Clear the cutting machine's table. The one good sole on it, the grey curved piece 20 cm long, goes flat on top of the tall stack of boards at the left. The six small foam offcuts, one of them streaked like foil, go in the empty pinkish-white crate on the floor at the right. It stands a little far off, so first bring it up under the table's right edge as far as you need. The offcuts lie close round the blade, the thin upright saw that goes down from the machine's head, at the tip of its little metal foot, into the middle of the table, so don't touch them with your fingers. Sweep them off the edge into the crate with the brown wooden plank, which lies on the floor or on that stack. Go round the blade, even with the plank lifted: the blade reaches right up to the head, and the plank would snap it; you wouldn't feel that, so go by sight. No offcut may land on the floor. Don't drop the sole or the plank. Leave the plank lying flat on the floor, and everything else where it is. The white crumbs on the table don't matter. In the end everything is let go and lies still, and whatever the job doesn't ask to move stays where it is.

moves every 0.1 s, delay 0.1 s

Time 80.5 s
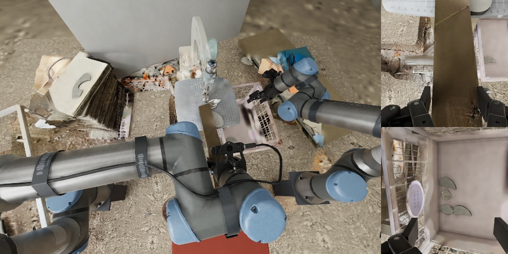C568 R590693365466594504593533517087 L523642276493588548599500515056

L514501503500496500490
L514501504500496500490
L514500504500496500490
L516501505500495500490
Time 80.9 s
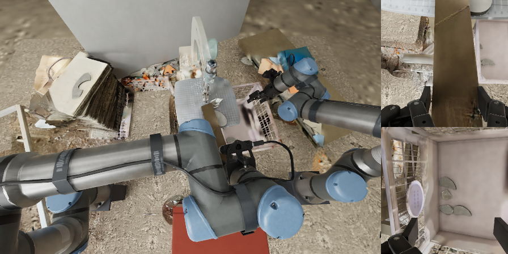C568 R590693365466594504593533517087 L528642277490588547598500520056

L514501505500496500490
L514501505500496500490
L513501506500497500490
L515501507500496500490
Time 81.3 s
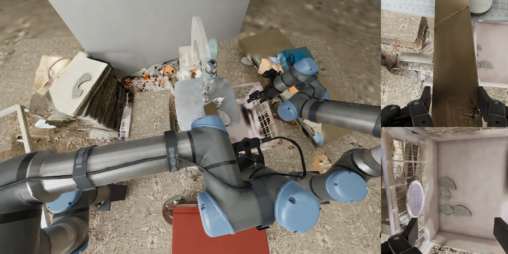C568 R590693365466594504593533517087 L533642278488588547597500525056

L513501506500497500490
L513501506500497500490
L513501507499497501490
L514501509499497501490
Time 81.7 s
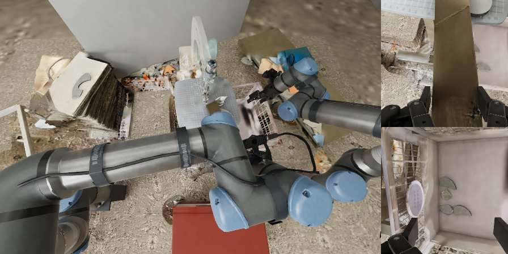C568 R590693365466594504593533517087 L538642280487588546596500528056

L512501507
L511501507500498500490
L512501508
L513501510
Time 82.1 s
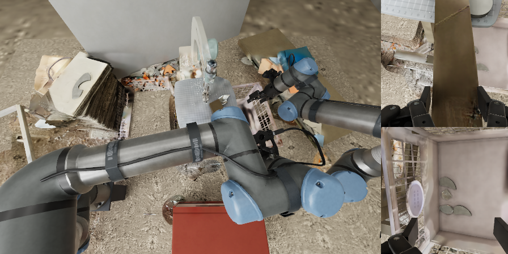C568 R590693365466594504593533517087 L543642283485588546595500531056

L513501510
L513501511
L510501509
L509501509
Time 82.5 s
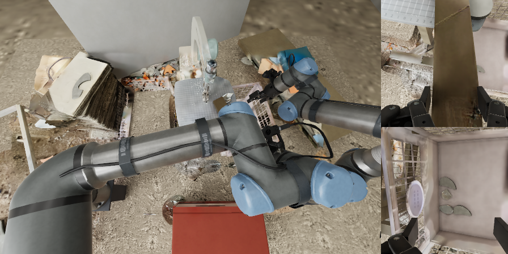C568 R590693365466594504593533517087 L548642286485588545595500532056

L509501510500501500490
L509501511500503500490
L507501511500504500490
L505500509500506500490
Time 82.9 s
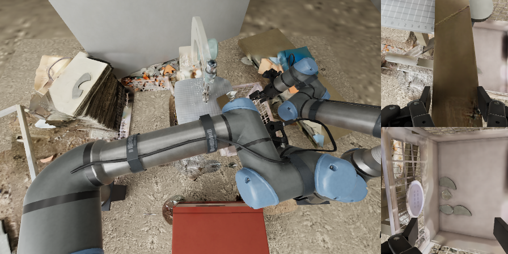C568 R590693365466594504593533517087 L551642289486588546595500530056

L504501509500506501490
L502501508500508501490
L501499507500508500490
L502500507500506500490
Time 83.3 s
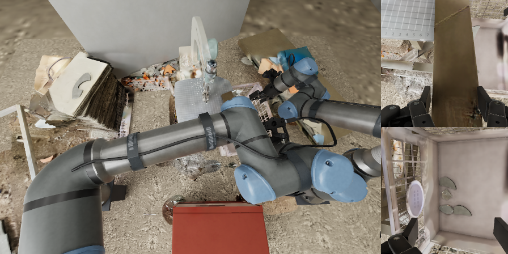C568 R590693365466594504593533517087 L552643292489588547598501522056

L505499506500503500490
L506499506
L506501505500501500490
L503495501502501500490
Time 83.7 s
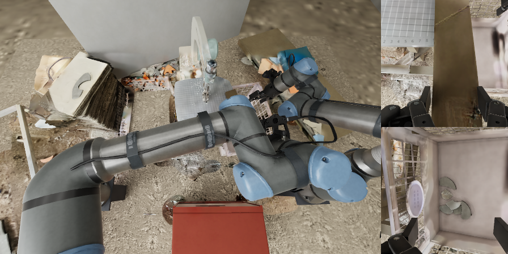C568 R590693365466594504593533517087 L554642294491588547598500518056

L502490497503501500490
L501485494504500501490
L501484494504500501490
L501490497
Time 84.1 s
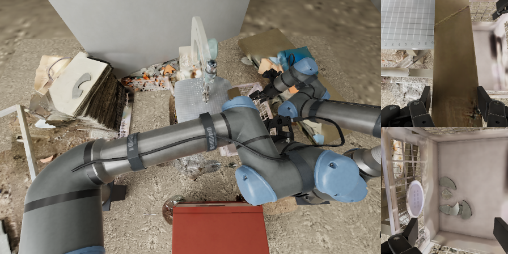C568 R590693365466594504593533517087 L555639293491586550599500517056

L500497499
hold
hold
L492495487499501500490
L470480456499503500490
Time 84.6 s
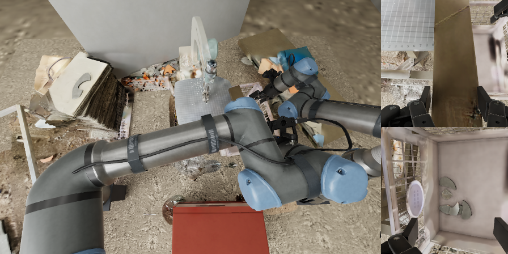C568 R590693365466594504593533517087 L555637292491585552599500517056

L437464418499506500490
L406457396500508500490
L431471429500506500490
L426479438500505499490
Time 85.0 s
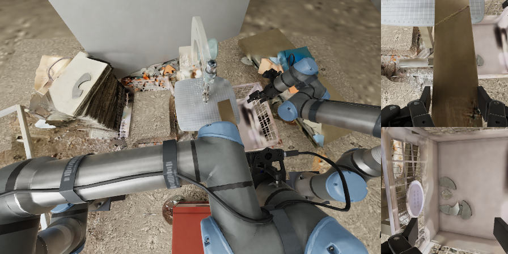C568 R590693365466594504593533517087 L532626266494585552600501510056

L428486447500505500490
L422488446500505500490
L463494476
L490500495
